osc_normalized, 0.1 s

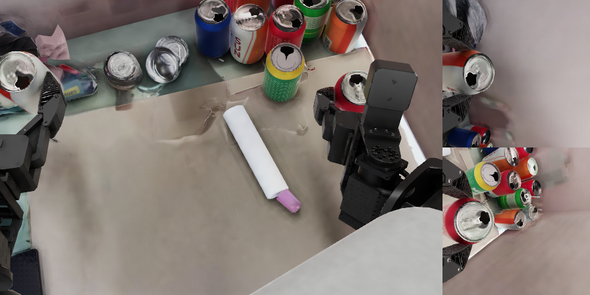R 431 -254 166, 71 -35 -62, -43 -90 1, 62. L 535 198 264, 94 -25 -25, -26 -97 0, 62. Camera 147 35 885, 33 -9 -94, -27 -96 0

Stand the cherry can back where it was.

[-0.003, -0.015, -0.011, -0.005, 0.003, -0.002, 0.54, 0.000, 0.000, 0.000, 0.000, 0.000, 0.000, 0.55]
